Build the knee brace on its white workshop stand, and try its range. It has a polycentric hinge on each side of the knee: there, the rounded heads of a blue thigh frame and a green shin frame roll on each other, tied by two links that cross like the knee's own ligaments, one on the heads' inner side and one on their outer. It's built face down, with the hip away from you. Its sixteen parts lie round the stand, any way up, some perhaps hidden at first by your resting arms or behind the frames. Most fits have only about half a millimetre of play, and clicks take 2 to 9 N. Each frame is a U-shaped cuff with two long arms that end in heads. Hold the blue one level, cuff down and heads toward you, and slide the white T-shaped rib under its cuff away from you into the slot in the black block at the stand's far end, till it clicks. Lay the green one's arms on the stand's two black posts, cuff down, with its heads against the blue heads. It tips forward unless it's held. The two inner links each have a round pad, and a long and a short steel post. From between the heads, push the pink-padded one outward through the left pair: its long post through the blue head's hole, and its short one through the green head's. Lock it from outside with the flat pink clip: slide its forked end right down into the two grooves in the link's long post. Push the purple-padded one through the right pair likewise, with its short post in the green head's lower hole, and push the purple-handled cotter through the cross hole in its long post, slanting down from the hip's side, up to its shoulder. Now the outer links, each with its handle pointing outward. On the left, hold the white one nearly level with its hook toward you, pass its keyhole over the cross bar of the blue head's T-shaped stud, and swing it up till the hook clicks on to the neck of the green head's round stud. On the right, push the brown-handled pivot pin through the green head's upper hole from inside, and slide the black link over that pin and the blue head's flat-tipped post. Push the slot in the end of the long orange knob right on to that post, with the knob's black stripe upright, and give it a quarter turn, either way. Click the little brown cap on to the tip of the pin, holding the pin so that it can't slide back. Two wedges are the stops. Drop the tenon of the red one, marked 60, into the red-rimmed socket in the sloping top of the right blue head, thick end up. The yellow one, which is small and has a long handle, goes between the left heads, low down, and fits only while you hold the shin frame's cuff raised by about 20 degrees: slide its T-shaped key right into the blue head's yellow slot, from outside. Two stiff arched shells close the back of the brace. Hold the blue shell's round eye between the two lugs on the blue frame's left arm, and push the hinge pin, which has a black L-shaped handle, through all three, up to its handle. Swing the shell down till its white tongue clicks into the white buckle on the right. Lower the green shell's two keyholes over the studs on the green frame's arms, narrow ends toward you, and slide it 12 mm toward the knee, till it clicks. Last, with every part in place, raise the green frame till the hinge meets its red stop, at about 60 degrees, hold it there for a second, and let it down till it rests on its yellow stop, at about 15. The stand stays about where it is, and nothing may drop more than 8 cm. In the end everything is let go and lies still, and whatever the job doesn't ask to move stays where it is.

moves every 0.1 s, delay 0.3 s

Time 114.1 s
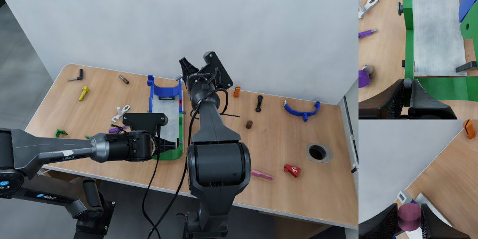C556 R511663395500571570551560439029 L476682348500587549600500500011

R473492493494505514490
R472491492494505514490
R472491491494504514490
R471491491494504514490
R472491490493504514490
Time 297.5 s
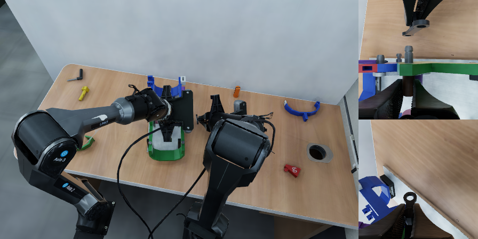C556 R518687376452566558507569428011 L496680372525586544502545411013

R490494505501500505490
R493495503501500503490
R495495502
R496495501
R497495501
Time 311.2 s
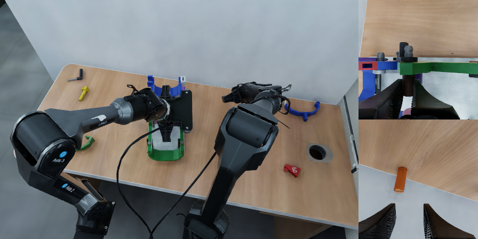C556 R552682401486570570403504477034 L495680372525586544502545411013

R503514511499504501500
R502511511500504501500
R501510511500504501500
R500510510500504501500
R500510510500503501500
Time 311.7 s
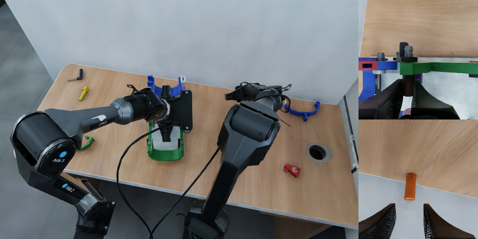C556 R555685404489571570402502482034 L495680372525586544502545411013

R500509509500503501500
R500507507
R500505505
R500505503
R500505503
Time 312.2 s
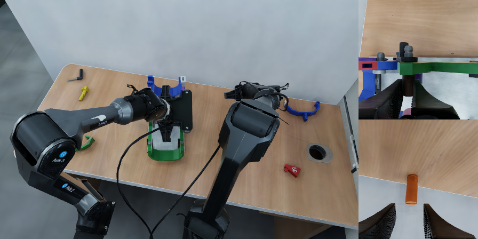C556 R555688406489571570401501484034 L495680372525586544502545411013

R500505503
R500504502
R499502501
hold
hold
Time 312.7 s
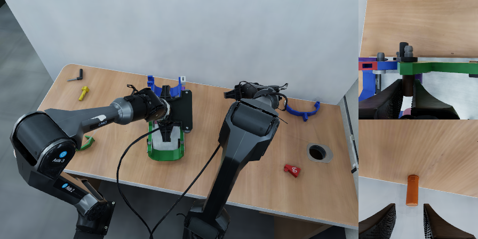C556 R555688407490571570401501485034 L495680372525586544502545411013

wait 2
R501502501500495500500
R503504502500491500500
R503505504500487500500
R502506502499484500500
R502506501499483500500
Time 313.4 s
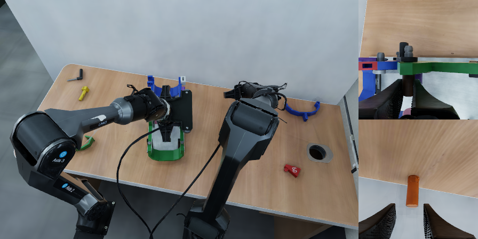C556 R555689408490570570401501484034 L495680372525586544502545411013

R501506500499483499500
R499508502499487500500
R497508504499492500500
R496508504499495500500
R496506503499497499500
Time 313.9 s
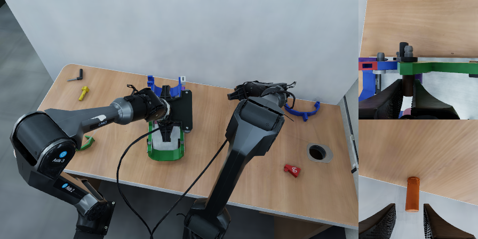C556 R556691411477570567406501466034 L495680372525586544502545411013

R496505503
R496505504
R497506505
R498506505
R499505504
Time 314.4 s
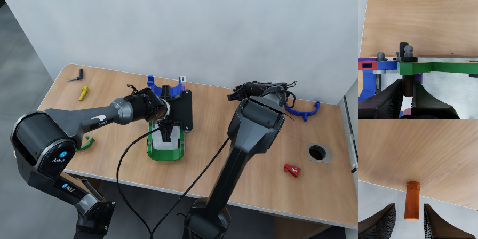C556 R555694412474571566407500463034 L495680372525586544502545411013

R499503503
hold
hold
R501498501
R501498501
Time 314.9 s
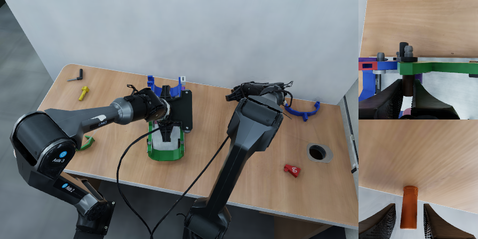C556 R554697414473571565407500462034 L495680372525586544502545411013

hold
hold
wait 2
R500500499500500500465
R500500499500500500465
R500500499500500500480
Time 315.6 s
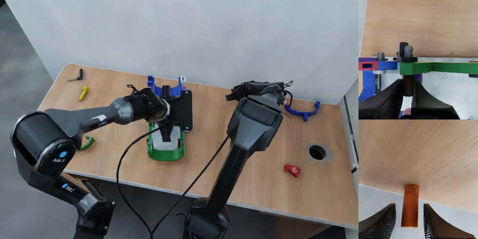C556 R554696414474571565408501462034 L495680372525586544502545411013

R500500499500500500483
R500500499500500501483
R500500499500500501483
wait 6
R501483493
R504466486500502500490
R505463474500503500490
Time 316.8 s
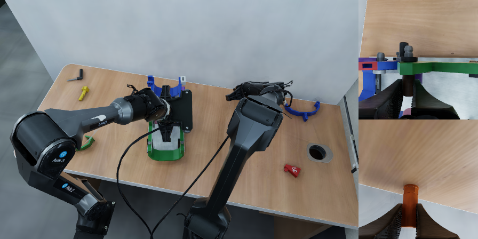C556 R554696414473571565408501461017 L495680372525586544502545411013

R507467464500504499490
R507476459499505499490
R504482456499504499490
R502483456499504499490
R500484456500503499490
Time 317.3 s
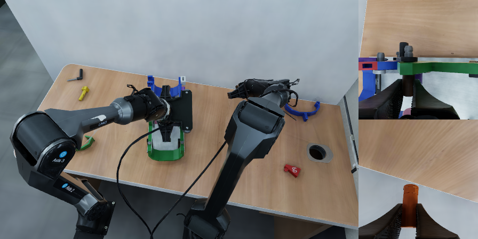C556 R554685407474570566407500464017 L495680372525586544502545411013

R499487456500504499490
R498491455500505499490
R497493456500506499490
R501501458501508499490
R505508459501511499490
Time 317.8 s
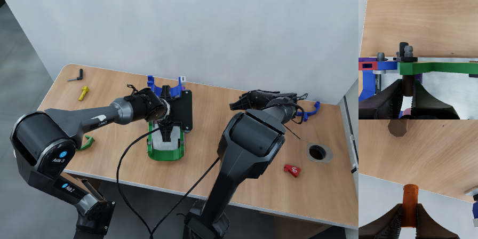C556 R553679389478571567405500468017 L495680372525586544502545411013

R508513459501513499490
R508515459500514498490
R506516459499513498490
R505516459499513498490
R503516462498512498490
